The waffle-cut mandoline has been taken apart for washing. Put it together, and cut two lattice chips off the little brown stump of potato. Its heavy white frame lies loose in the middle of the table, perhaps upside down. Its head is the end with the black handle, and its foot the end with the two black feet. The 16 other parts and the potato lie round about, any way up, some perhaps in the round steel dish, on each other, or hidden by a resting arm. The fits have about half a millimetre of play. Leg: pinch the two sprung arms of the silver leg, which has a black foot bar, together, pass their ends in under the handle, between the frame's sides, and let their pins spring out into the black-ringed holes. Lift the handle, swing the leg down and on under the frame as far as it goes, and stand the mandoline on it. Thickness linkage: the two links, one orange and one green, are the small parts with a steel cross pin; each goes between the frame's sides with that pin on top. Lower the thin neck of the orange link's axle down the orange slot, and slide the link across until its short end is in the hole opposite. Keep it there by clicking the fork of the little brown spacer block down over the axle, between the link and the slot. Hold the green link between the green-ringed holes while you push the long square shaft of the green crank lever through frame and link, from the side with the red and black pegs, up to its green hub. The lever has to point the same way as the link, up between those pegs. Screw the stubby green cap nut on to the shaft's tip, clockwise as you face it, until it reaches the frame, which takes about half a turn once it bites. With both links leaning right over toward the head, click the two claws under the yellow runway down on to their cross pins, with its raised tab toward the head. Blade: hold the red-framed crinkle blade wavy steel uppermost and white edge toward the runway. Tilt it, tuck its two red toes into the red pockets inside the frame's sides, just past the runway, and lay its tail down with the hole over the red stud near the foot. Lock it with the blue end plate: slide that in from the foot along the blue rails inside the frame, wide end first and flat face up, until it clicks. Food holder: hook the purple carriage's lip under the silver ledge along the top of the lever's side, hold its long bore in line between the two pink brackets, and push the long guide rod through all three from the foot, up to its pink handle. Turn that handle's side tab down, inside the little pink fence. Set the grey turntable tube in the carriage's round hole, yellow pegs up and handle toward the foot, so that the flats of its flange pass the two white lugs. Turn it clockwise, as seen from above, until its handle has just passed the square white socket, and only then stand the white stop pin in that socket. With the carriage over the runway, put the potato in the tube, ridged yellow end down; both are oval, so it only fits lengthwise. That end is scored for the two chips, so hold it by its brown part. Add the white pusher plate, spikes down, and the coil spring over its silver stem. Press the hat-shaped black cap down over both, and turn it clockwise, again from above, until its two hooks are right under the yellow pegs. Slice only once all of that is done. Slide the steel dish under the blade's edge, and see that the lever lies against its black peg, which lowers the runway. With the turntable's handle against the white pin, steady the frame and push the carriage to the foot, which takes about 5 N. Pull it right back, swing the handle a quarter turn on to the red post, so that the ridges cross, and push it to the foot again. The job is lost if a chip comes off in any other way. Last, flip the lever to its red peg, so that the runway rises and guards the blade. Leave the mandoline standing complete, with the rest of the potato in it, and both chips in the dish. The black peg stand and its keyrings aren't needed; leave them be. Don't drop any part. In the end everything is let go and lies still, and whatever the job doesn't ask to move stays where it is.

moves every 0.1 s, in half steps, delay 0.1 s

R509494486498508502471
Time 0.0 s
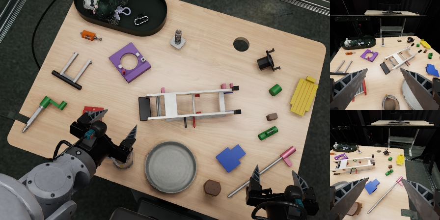C573 R563693273512558581599502483079e596613168 L475694302539559571588498453079e403622203

R518488471497516505471
R518506478492524510484
R516526490490530512500
R514532507491532514500
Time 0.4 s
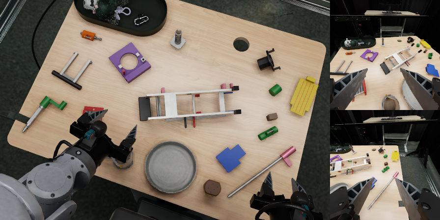C573 R566693269520562576595506470050e595613167 L475694302539559571588498453079e403622203

R511536512489532515500
R506534519489532517500
R499534523489532517500
R494534526487530517500
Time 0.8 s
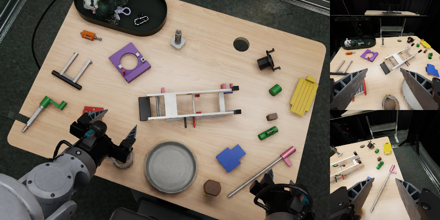C573 R568701270529571564585511448050e585625166 L475694302539559571588498453079e403622203

R488534529486528520500
R483532535484526520500
R477532536482524520500
R466530540480520519500
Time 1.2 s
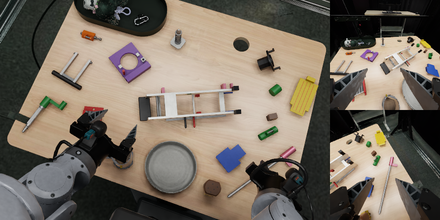C573 R566709274530583547571513431050e574639172 L475694302539559571588498453079e403622203

R459530544476518520500
R449526548477512517500
R451520548480508511500
R453518539482506510500
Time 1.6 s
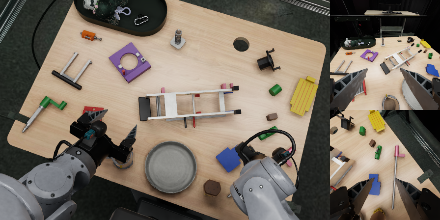C573 R557717281524594525561505421050e562652187 L475694302539559571588498453079e403622203

R464520531489502507500
R476520522495500503500e463514529
R482520512e466510520
R484518512497502503500
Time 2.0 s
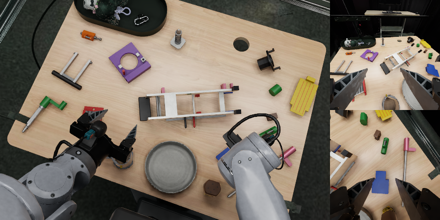C573 R552720285521596519561502421050e556656196 L475694302539559571588498453079e403622203

R490514508
R492510508498500500500
R491510506
R493508506498500500500e477504509
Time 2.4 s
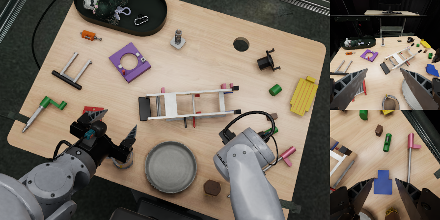C573 R551723287521596517560501420050e553657198 L475694302539559571588498453079e403622203

R493508506e473504508
R489510505497502503500
R492508502
R499502504
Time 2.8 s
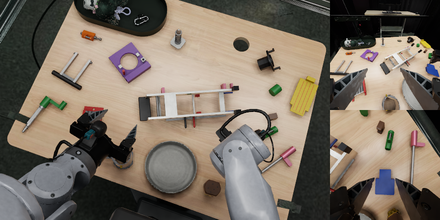C573 R549725288521597516560500420050e550657200 L475694302539559571588498453079e403622203

hold
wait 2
R502512502
R505522503
R507518503
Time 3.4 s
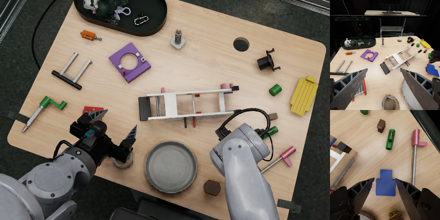C573 R549727288520597515560500420050e549657201 L475694302539559571588498453079e403622203

R507514503
R505514505e488500501
R505514503e484500500
R498514500
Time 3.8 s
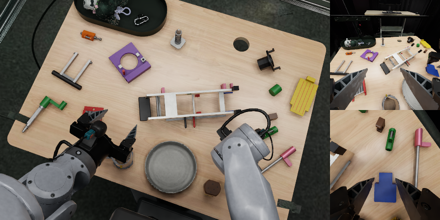C573 R551730289521597516560500420050e549657202 L475694302539559571588498453079e403622203

R500512498
R502510500
R502508502
R504508501
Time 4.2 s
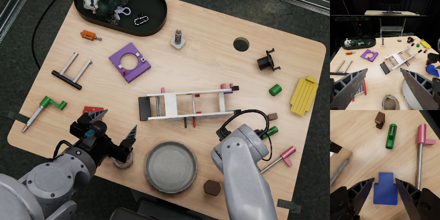C573 R550732289520597515560500420050e548658202 L475694302539559571588498453079e403622203

R502506502e489500498
R502502502e489500498
R496502499500502502460
R499502496500500500460
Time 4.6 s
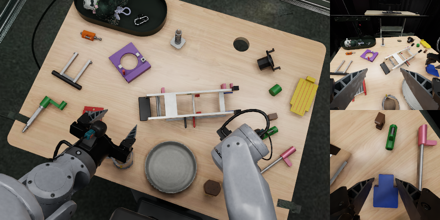C573 R551733290521597515560500420043e547658202 L475694302539559571588498453079e403622203

R500502498500500500465
R500502498500500500467
R500502498500500500467
R500502498500500500467
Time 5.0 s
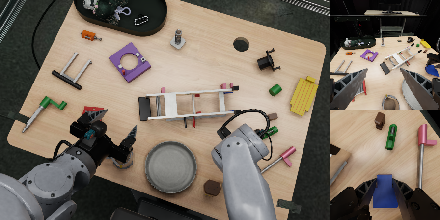C573 R551733290521597516560500420034e547658202 L475694302539559571588498453079e403622203

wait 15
R501486496
R501470496
R511452495
R519444492502502500490
R538454479502506500490e486496474
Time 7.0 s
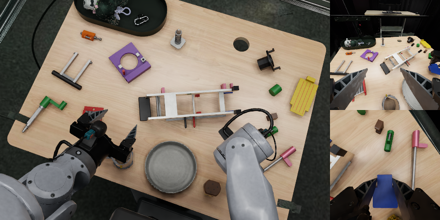C573 R552726288520597515560500420034e546657200 L475694302539559571588498453079e403622203

R552466468500510500490e485494469
R547476465498510500490
R548484467500508500490
R557490463500510500490
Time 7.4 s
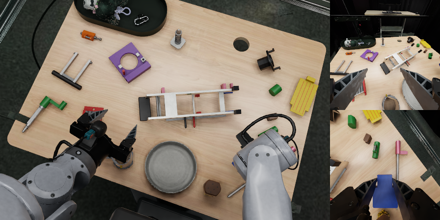C573 R561720282521597514556500417034e545656194 L475694302539559571588498453079e403622203

R557492463500510500490e496492472
R557498463500508500490e494492473
R549504462500510500490
R546506467500508500490
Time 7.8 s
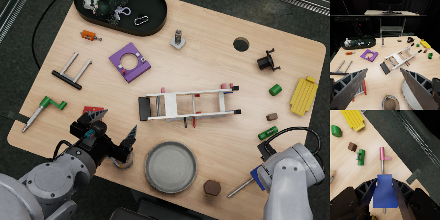C573 R572719275522597513550500413034e546655189 L475694302539559571588498453079e403622203

R532502478500506500490
R526510486
R515518493
R514520489
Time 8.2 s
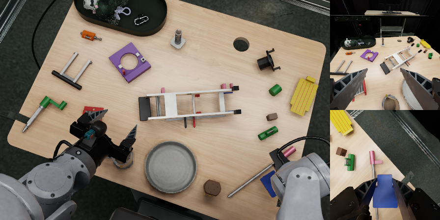C573 R578722271522597512547500412034e548654186 L475694302539559571588498453079e403622203

R512516491500502500490
R511512493e492500502
R509510496e491502504
R503510497
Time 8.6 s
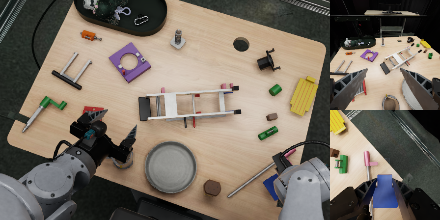C573 R580725269522597512546500411034e548654185 L475694302539559571588498453079e403622203

R503508497500502500490
R505508497
R505508497
R505504497
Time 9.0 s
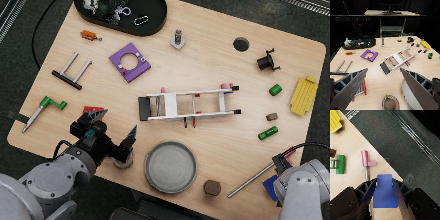C573 R581727269522597512546501411034e548654185 L475694302539559571588498453079e403622203

R506500499
R504498501
hold
hold
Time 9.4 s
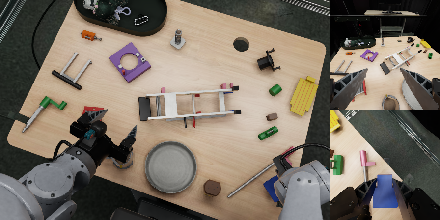C573 R581727268522597512546500411034e548654185 L475694302539559571588498453079e403622203

hold
R502508500
R500514500
R500516500498502500490
R498514502
R499510504
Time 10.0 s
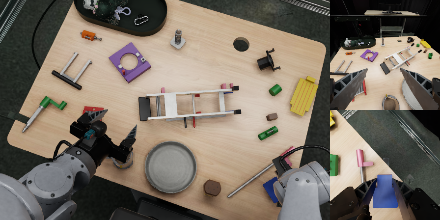C573 R582730268522597511545500411034e548654185 L475694302539559571588498453079e403622203

R497506503
R497504503
R497506505
R499508504
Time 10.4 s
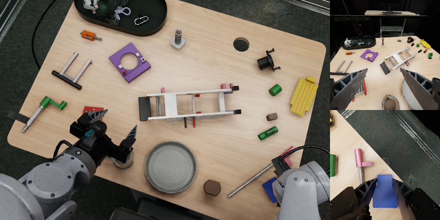C573 R581732268522597511545500410034e548654186 L475694302539559571588498453079e403622203

R499508504
R498504502
hold
hold
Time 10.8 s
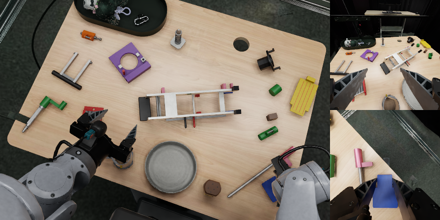C573 R582733268522597511545500410034e548654186 L475694302539559571588498453079e403622203

hold
R498502500500498500514
R498502500500500500511
R498502498500500500508
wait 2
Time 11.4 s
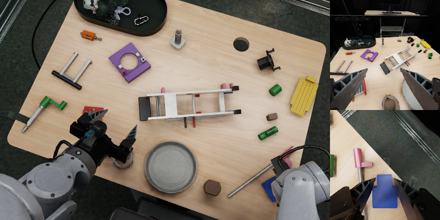C573 R581733268522597511545500411044e549654186 L475694302539559571588498453079e403622203

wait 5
R498488500
R496476499
R493470497
R495472495
R487458495505496503517
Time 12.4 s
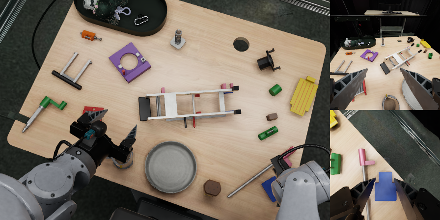C573 R580728268522597511545500411044e547653184 L475694302539559571588498453079e403622203

R478444495507494505517
R474450492516486507509
R468464495523480509500
R470478484520476508500
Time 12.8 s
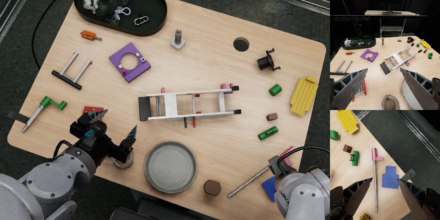C573 R573718268515596525553514417060e548649176 L475694302539559571588498453079e403622203

R469482489518474508500
R468486487516472509500e558454446
R469486489514470509500e566454455
R464490486510466506500
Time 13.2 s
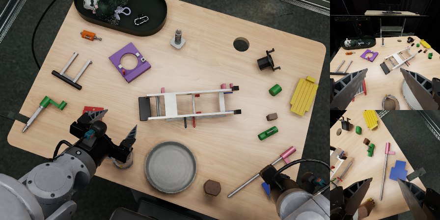C573 R566714268501591541567530432060e556641166 L475694302539559571588498453079e403622203

R459490489508466506500
R455492490503464505500
R453492492501464504500e566474504
R450490495496464501500e568486520
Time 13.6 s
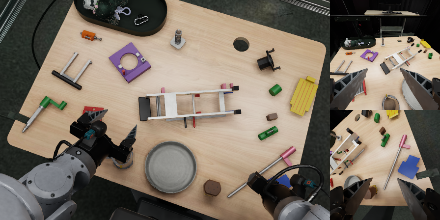C573 R557712266487589543579536449060e565636163 L475694302539559571588498453079e403622203

R452490496491462496500
R449490501486468491500
R448492504483474487500e519534555
R443492509481480488500e507546566
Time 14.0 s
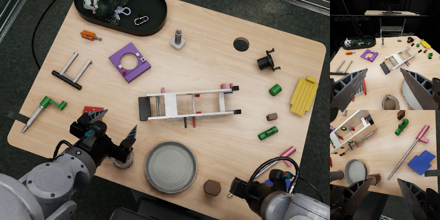C573 R546711264482594529590528466060e572638169 L475694302539559571588498453079e403622203

R455496508477482481500
R450500513477488481500
R448504514478494484500e487546589
R462502515488498492500e550514585
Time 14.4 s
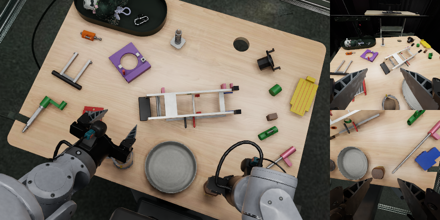C573 R536712262492599509595510472060e568647181 L475694302539559571588498453079e403622203

R495512513496498491500
R506520507496498491500
R494522501495500495500e522500536
R497516505497500495500e524498536
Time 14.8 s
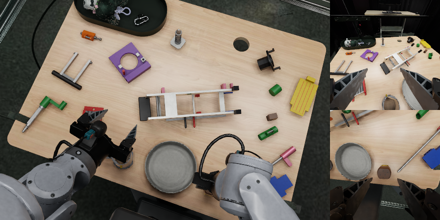C573 R532715263496600504596504472060e573650193 L475694302539559571588498453079e403622203

R503514505
R503510503497498497500
R500510502e518496527
R497510503498500498500e521494530
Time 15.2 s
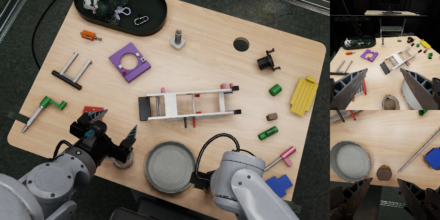C573 R531718263498600501596502472060e576649197 L475694302539559571588498453079e403622203

R505510505
R503508503499500496500
R500504502
Re509496514
